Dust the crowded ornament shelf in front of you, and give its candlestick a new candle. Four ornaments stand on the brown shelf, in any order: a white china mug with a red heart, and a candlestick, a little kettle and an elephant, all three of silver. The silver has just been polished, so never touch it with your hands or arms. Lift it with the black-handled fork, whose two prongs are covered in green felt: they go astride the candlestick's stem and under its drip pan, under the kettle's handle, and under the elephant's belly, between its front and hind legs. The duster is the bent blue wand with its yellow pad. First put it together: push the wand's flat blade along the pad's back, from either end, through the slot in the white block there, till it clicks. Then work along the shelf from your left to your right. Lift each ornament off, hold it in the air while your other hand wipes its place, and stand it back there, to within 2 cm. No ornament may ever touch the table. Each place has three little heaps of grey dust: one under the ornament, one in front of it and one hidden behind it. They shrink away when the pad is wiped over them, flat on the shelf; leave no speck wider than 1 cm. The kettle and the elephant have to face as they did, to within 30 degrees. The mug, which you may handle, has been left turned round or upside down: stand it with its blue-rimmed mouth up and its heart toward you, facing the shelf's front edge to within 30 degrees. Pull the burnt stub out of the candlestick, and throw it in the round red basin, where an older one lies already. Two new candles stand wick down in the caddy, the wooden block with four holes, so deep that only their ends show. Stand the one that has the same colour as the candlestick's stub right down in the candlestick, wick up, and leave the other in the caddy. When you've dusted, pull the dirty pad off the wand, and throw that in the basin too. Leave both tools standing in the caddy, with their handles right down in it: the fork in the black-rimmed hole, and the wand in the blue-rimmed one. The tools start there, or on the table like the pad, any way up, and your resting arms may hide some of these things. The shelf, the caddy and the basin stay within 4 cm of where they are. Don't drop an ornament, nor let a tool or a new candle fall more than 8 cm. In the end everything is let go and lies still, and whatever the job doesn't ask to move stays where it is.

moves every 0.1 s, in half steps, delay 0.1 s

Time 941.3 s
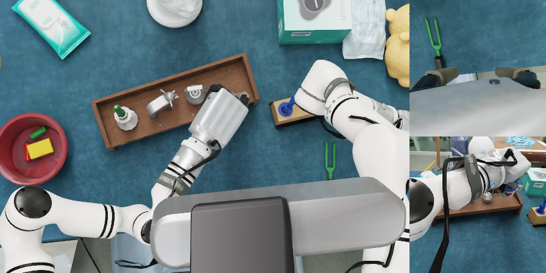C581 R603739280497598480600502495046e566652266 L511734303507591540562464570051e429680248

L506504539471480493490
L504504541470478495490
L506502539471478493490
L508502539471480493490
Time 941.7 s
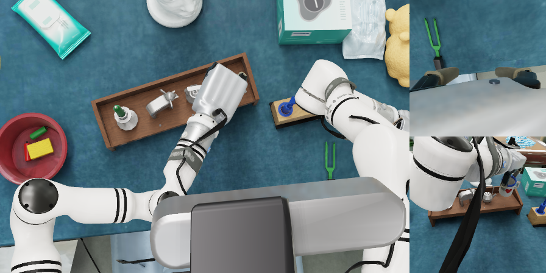C581 R603739280498598479600501494046e566652266 L512735311507598520549479585051e435675251

L506504541471480493490
L506506539471480493490
L507510535474480494490
L506506523484488494490
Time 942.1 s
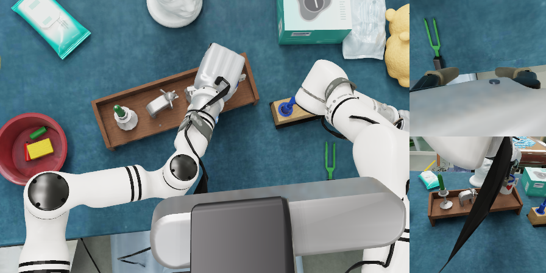C581 R603739280498598479600501494046e566652266 L512737318509600501535496594051e441670253

L507512509494496497490
L506518503
L506520501496500500490
L502518500
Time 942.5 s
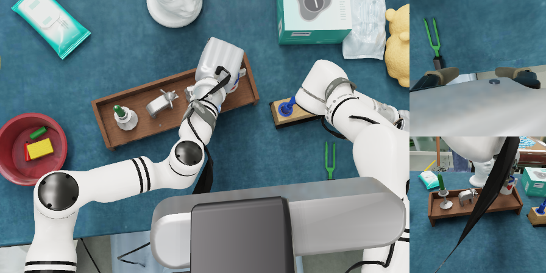C581 R603739280498598479600501494046e566652266 L513740320510600498533499595051e444670253

L502514500
L504514498
L502516500498498500490
L502516500
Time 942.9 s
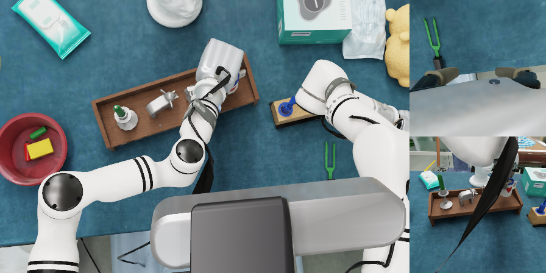C581 R603739280498598479600501494046e566652266 L512743320510599497532499595051e445671253

L504510500
L504504498
hold
hold
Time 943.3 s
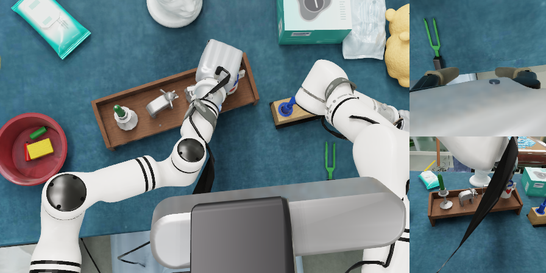C581 R603739280498598479600501494046e566652266 L513744320510599497531500595051e446673252

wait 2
L502506498
L504512498
L502514500
L500512500
L500512500
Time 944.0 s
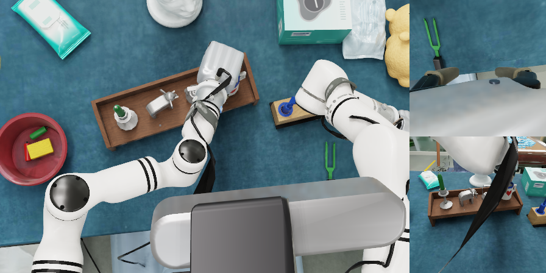C581 R603739280498598479600501494046e566652266 L513746320510599497532500595051e447674252

L498514500
L498512502
L498510502
L498508500
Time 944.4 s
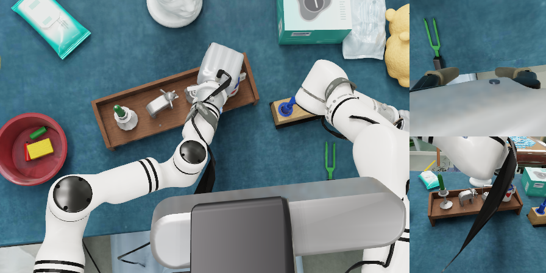C581 R603739280498598479600501494046e566652266 L513749320510599497532500595051e447675251

L498508500
L498508500
L500508502e504492502
L500508502e506492503
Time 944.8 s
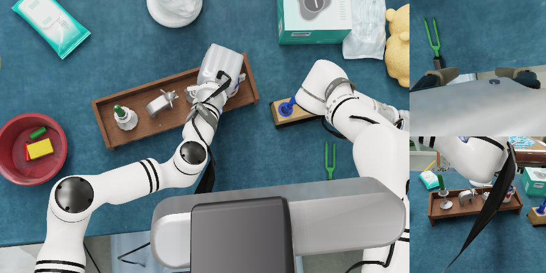C581 R603739280498598479600501494046e566652266 L513750320510599497532500595051e448676251

L500500500
L500500500
hold
hold
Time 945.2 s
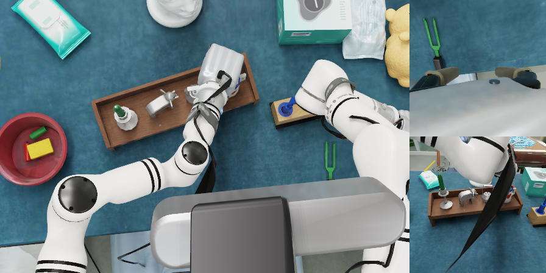C581 R603739280498598479600501494046e566652266 L514750320510599497532500595051e449675251

hold
hold
L500500500500500500524
L500500500500500500524
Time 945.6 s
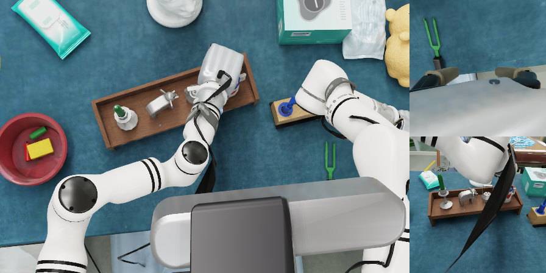C581 R603739280498598479600501494046e566652266 L514750320510599497532500595051e449675251

L500500500500500500518
L500500500500500500506
hold
hold
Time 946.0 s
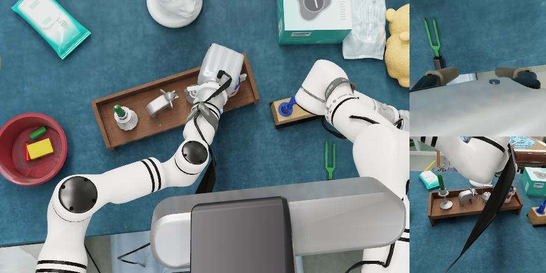C581 R603739280498598479600501494046e566652266 L514750320510599497532500595061e448673252

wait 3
L498470502
L494440501
L493436505
L498438502501504506500
L502432496503510512500
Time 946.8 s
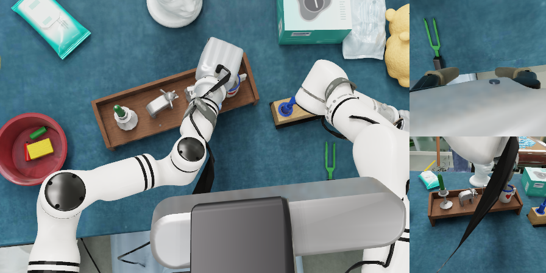C581 R603739280498598479600501494046e566652266 L512741320508600497533500595061e446667253

L506426499503510512500
R481516488 L500428498503510514500
R462532476 L498424498502512516500
R451538469 L496424500502512518500
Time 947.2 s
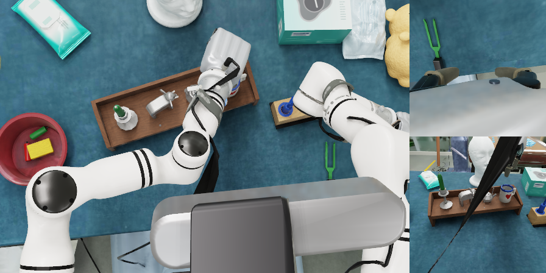C581 R600742278498598480600501493046e564654266 L512725319495600498541504591061e446654254

R449538471 L474438503503510512500
R449540471 L453452506501508508500
R453536471 L441464508501504510500
R455534472 L439476504
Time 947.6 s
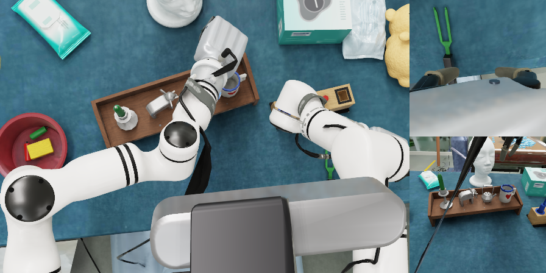C581 R591750272498598480600501494046e559660267 L504714320485599501546506588061e440644253

R453536471 L434488500500500498500
R450538473 L426494501
R454538474 L429492491498496496500
R454540474e477540492 L431492481498496496500
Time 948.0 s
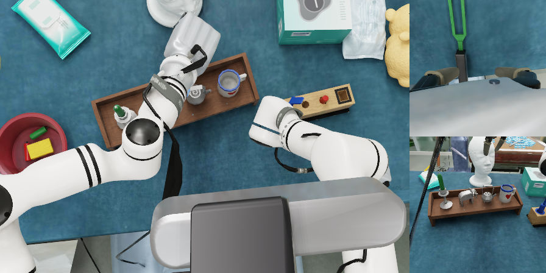C581 R582757266498598480600501494046e553667266 L491713320487599500546506589061e428640250

R456538474e477540490 L434492480501496494500
R471546483 L434492476501496494500
R485552493 L432492471499496494500e437480462
R492554497 L437490470499496492500
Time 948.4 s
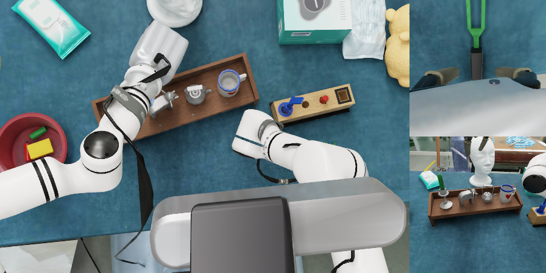C581 R576765263498598479600501494046e549674264 L479712315491600499543505590061e417638245

R496540498 L435492470501496494500
R500526500 L435492466501494494500
R502520502 L437490466501494492500
R500512502500498502486 L437490466499496492500
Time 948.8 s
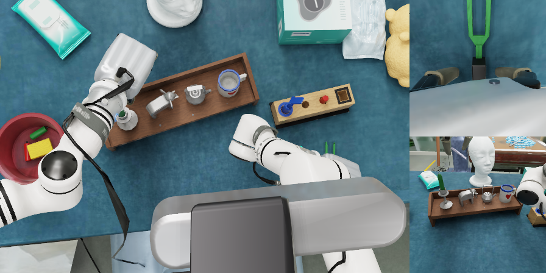C581 R575773262498598479600501494046e546682260 L465710308497600498540503592061e403635234

R500504500500498502486 L437490464499496492500
R500500500500500500495 L439490466501494492500
R500500502500500500490 L439490464501494494500
R500502502500500500489 L437490464499494494500e468478431
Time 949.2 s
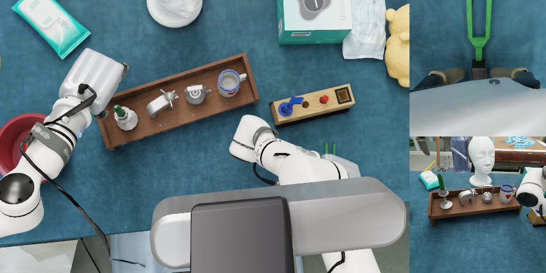C581 R575773262497598479600502494025e545683260 L452708301502600498537501593061e394633221

R500504502 L439490464499496492500
R500504502500500500484 L437492464501496492500
R500502500500500500483 L437492462499494492500
R500500500500500500489 L441492464499494494500
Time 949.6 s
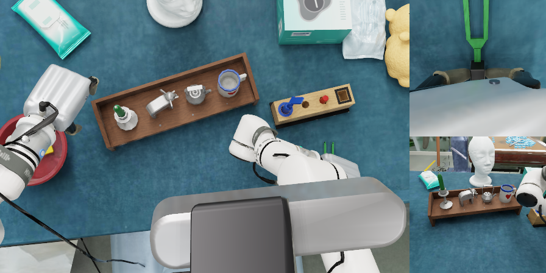C581 R575774262497598479600502494017e545683260 L439707293509600497533500594061e389631208

R500500500500500500489 L466494481
R500480500500500500489 L489498493
R500464500
R500460502
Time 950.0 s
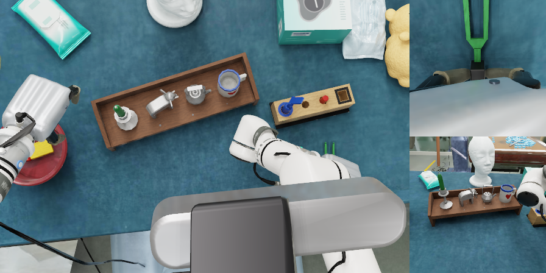C581 R576770262498598479600501494017e546681261 L435706291510599497532500595061e387630201

R498478502
R498482502
R498480500
R498478500
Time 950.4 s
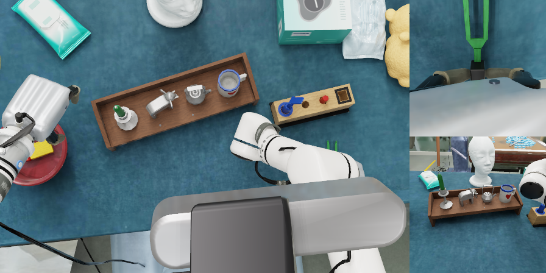C581 R576767262497598479600501495017e548676263 L435706291510599497532500595061e387630201

R498482500
R498484502
R498484502
R498484502
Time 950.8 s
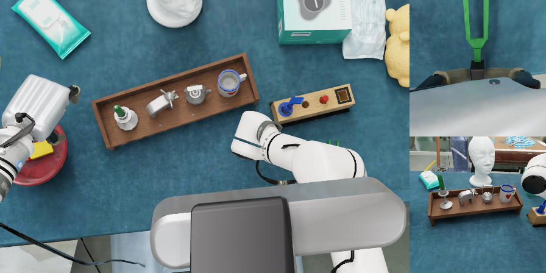C581 R576763262497598479600501495017e549673264 L435706291510599497532500595061e387630201

R498486500
R498492500
R498496500
hold
